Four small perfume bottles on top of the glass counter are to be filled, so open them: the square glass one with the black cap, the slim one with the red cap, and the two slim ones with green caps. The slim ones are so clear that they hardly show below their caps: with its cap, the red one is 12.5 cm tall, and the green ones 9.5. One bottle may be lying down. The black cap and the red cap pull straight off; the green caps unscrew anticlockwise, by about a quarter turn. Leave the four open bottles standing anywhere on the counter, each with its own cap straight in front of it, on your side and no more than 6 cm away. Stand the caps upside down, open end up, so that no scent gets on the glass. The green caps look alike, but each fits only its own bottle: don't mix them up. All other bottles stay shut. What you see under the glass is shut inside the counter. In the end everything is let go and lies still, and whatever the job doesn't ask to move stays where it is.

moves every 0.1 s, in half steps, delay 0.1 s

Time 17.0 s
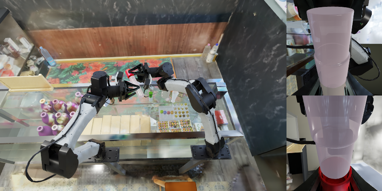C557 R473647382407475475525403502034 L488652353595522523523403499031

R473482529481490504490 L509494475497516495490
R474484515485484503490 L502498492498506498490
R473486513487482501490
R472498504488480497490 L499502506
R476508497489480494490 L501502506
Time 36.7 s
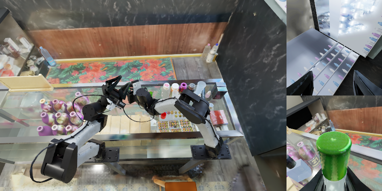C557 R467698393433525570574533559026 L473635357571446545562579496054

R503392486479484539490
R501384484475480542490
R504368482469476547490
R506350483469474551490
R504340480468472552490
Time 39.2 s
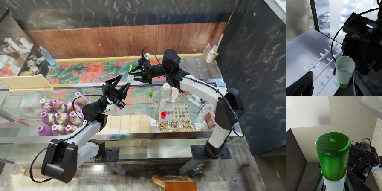C557 R477633363403497477500599489026 L473635357571446545562579497054

R524444446495486505490
R523448450499488506490
R521454451499490506490
R519456451499490506490
R517458450499490506490
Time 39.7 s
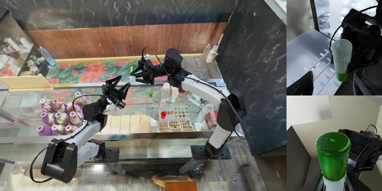C557 R479630359405496470502598482026 L473635357571446545562579497054

R517460448499490504490
R517464450501490504490
R517466459503492505490
R516470465501494504490
R515472468501496504490
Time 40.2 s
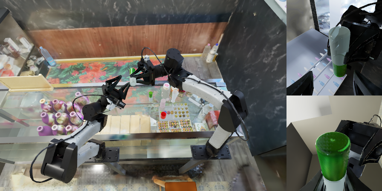C557 R480629355406496466503598480026 L473635357571446545562579497054

R515472470503498505490
R515472470503498505490
R514472472503498505490
R512476474503498505490
R507488485
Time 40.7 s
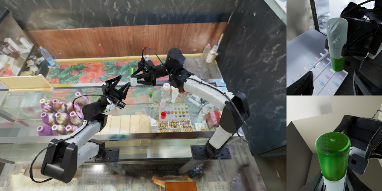C557 R482625351407495465501598481026 L473635357571446545562579497054

hold
R497508503
R497506505
R497504503
R497504503
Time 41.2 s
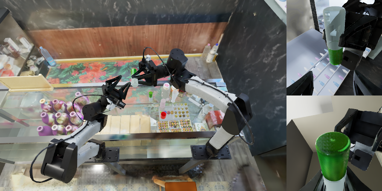C557 R482624350407494464501598482026 L473635357571446545562579497054

R497504503
R497504503
R497504503
R497504503
R497504503
R497504503
R497504503
R497504503
R497504503
R497504503
R497504503
hold
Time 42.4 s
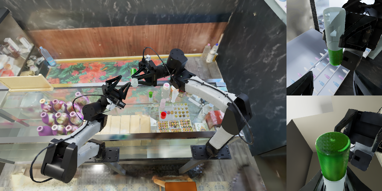C557 R482625351407494464501598482026 L473635357571446545562579497054

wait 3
L505498503
L511496506
L526486514
L534478524
L538474531
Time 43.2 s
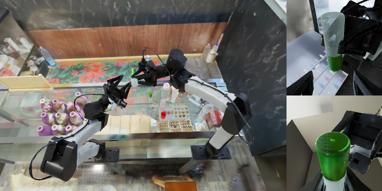C557 R482625351407494464501598481026 L476633357572445542561579497054

L537478539494494499500
L527486535494494499500
L520492529494494501500
L511496517
L506500510
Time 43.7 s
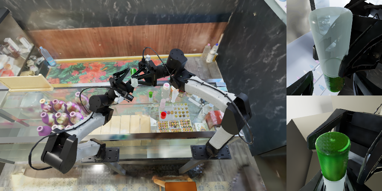C557 R482625351407494464501598482026 L482628362571445543562578498054

L505502505
L503502505
L503502505
L503502505
L503502505
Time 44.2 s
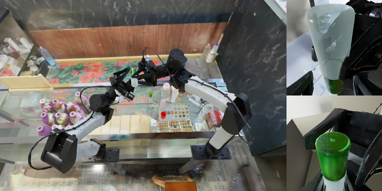C557 R482625351407494464501598482026 L483628363571445544562579498054

L502502502
L502502502498500500460
L500502500500500500460
L500500502500500500464
L498500500500500498476
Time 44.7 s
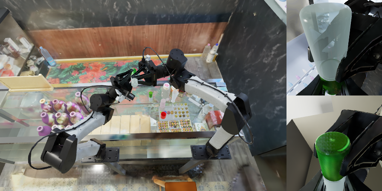C557 R482625351407494464501598482026 L483629363572446544562579496024

L498500502500500498476
L498500502500500500476
R502504502501500496490 L499504504502500502490
R501510504503500495490 L499508506503502505490
R500518508506502489490 L502514509506504510490
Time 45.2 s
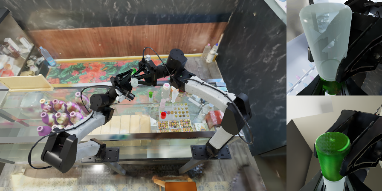C557 R482625351407495464501598482026 L483629363572446544562579497024

R500524510510502484490 L502520509509506514490
R501532515512502480490 L504526511510508519490
R501540516513502476490 L505534513511508523490
R502546519514502474490 L507540516513508525490
R504550519514502474490 L507544516514508528490
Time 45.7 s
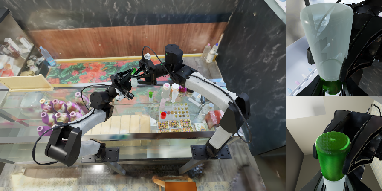C557 R482629354406505466509599490026 L483631366576448540557582499024

R506554518517502471490 L509546516516508532490
R506558518519502469490 L509550514517508534490
R508562520524502466490 L509552516521506537490
R509570523526504463490 L510560519524506540490
R511578527529504459490 L509566523526502542490
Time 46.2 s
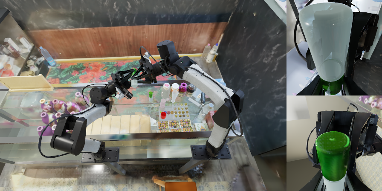C557 R482637359408525470526597501026 L482637371584458533543590506024

R510582531532504456490 L509570526529500545490
R509584533534504454490 L506572528529496547490
R509584535535506452490 L506572530529494547490
R511584535535506452490 L506572530527490545490
R511582535532506454490 L503570531526488542490
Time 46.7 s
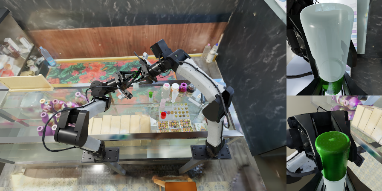C557 R483651366418553481550584518026 L483646377592475530519596522024

R509562526524504466490 L501554523518490532490
R506554518520502474490 L498544526514492528490
R506548511517502477490 L498534528513492523490
R505536507512502484490 L497522524511494517490
R504532493506500489490 L495516523506496511490
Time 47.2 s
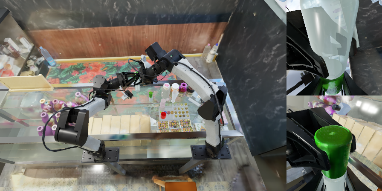C557 R485660371430571494567569529026 L483652382593488534500594535024

R504530482502498492490 L493512525500498508490
R503524476 L492502527
R501502484 L495488513505500503490
R503490486503500505490 L498478508508502500490
R501486486505500507490 L499484506506502499490
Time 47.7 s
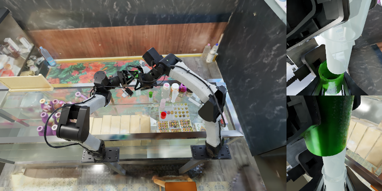C557 R486668368436576493572563529026 L482655387593492536495594534024

R500482480504500509490 L496490509
R500474480504500511490 L496494509
R498464479503500513490 L496494507
R498464483503500513490 L494494507
R497468485504500511490 L495496503
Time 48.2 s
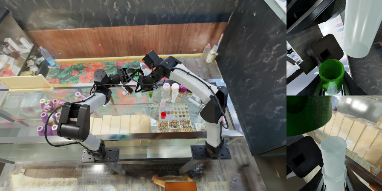C557 R487670366437577494573562530026 L482653389593491536495593536024

R497470487502500511490 L495500503
R498470489502500511490 L494502499
R498470489502502511490 L496502499
R498470489501500513490 L494502499
R498472491500500510490 L496502499
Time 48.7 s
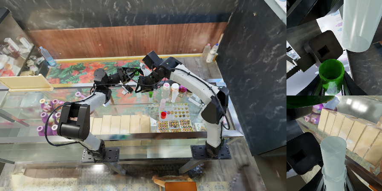C557 R487670366436577494572562531026 L482652390593491536495593536024

R497478495500500508490 L497502497
R495488495497500505490
R497496497 L501500496
R497498497 L501500496
hold
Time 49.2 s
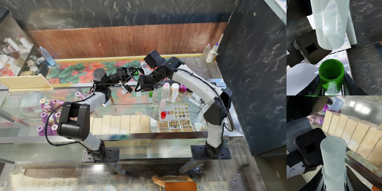C557 R487667365434575495570565530026 L481653390593491536495593536024

hold
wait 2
R503500503 L494500499
R507498506502500500490 L490500498
R509504514508498500490 L482502500494498499490
R511510525512498501490 L475504503491496496490
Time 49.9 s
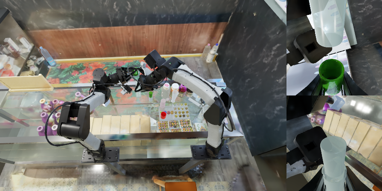C557 R486666365433574494570565530026 L480653390593491536495593535024

R508528541522498501490 L472506508483492492490
R506546557531498500490 L473510513477490491490
R501558570537498500490 L474514517472488488490
R495558581545500501490 L473516519468488487490
R488556585551500503490 L470520524465484484490
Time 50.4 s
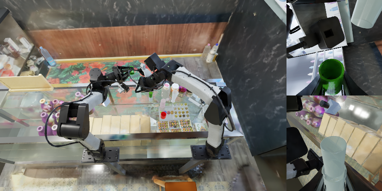C557 R486674370433574499568563537026 L475653392591491540498597526024

R485558589553502503490 L469526528463482484490
R480556592555502502490 L467530530461478483490
R477558595557504502490 L467536530459478483490
R473564598557506502490 L465540527457476482490
R469578596555506500490 L464546525455476480490
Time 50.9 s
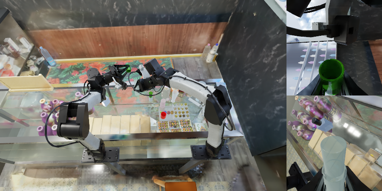C557 R482682381430569517565554553026 L470654396587491549505599510024

R463586594556508498490 L462552523453476480490
R462586590558510496490 L461552520453476480490
R455578584562514499490 L461552520453476480490
R449572577564514499490 L461552518454474478490
R444568572566516500490 L460554514454474478490
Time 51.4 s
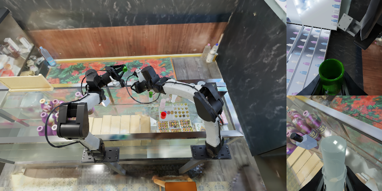C557 R476695394430560537566538564026 L464659399580493560516598490024

R444566568566520500490 L461554510454474476490
R446564562567524502490 L460554506456472476490
R445562554567528502490 L458550503456472474490
R451558545561528503490 L459548499458470475490
R459548540556528504490 L458542497461470473490
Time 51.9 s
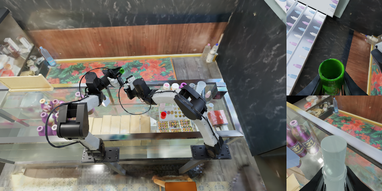C557 R463709401432544558570516570026 L458667400571499571532590470024

R473526539546526506490 L459540493463470474490
R483508541539524510490 L457540491465468474490
R496502536529520508490 L457542489465468472490
R501510531521516507490 L460544485465466472490
R507520524514514503490 L459546483467464470490
